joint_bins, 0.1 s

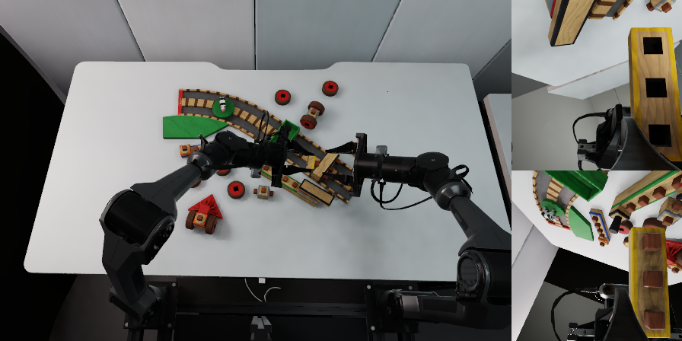R joints -1 91 -47 70 56 37, 318 -134 197, 29 78 -55, -93 10 -35, 48. L joints -33 110 -70 -79 47 -47, 317 -76 203, 0 -90 -44, 94 -15 29, 31. Camera -5 37 954, 37 1 -93, 2 -100 0

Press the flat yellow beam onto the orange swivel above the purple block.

128 128 128 128 128 128 118 128 128 128 128 128 128 40
